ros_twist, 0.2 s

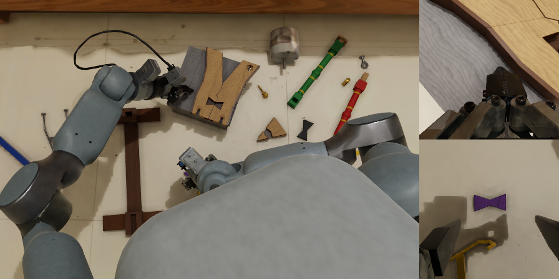R 247 -11 79, 27 9 -96, 37 -93 1, 78. L 478 -97 114, -5 -66 -75, -99 -6 12, 0. Camera 93 13 1203, 20 -9 -98, -41 -91 0

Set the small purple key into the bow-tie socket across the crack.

right_twist: {linear: {x: -0.016, y: 0.023, z: -0.021}, angular: {x: 0.01, y: 0.12, z: -0.07}}
right_gripper: {position: 0.078}
left_twist: {linear: {x: 0.000, y: 0.000, z: 0.000}, angular: {x: 0.00, y: 0.00, z: 0.00}}
left_gripper: {position: 0.000}
